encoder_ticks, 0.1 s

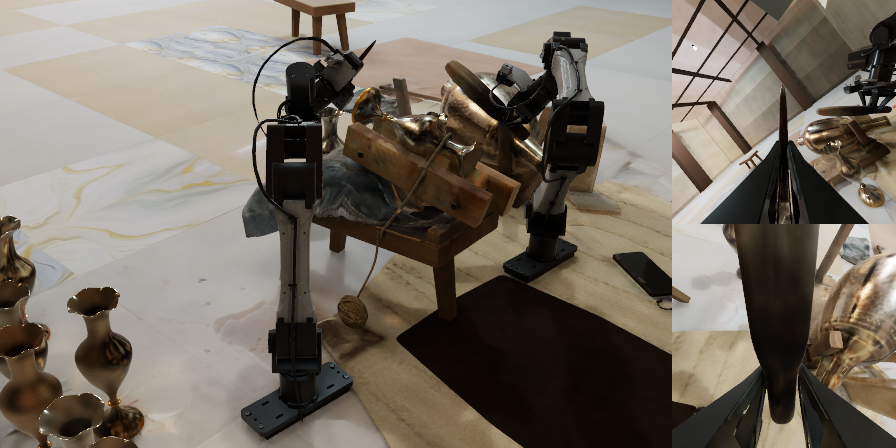R joints -50 53 71 -78 -32 -58, 188 -434 286, 67 3 -74, 23 -96 17, 36. L joints -40 112 94 44 40 23, 352 -90 441, 10 -94 33, -73 -30 -61, 9. Camera -745 899 851, 67 -57 -47, -65 -76 0
1483,2656,2854,1159,1683,1383,36,1588,3327,3122,2546,2507,2310,9

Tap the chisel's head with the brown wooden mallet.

1301,2676,2854,1044,1617,1222,0,1597,3353,3144,2536,2466,2308,0
